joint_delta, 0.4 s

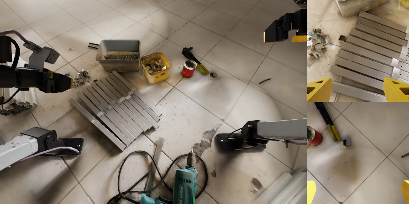R joints -12 76 99 -84 -6 -11, 272 -438 311, 49 1 -87, 2 -100 -1, 94. L joints -16 46 51 -57 8 6, 212 318 202, 56 -30 -77, -42 -91 5, 56. Camera -82 -4 559, 47 -2 -88, -3 -100 1

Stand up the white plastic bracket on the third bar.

L344427377600446431489
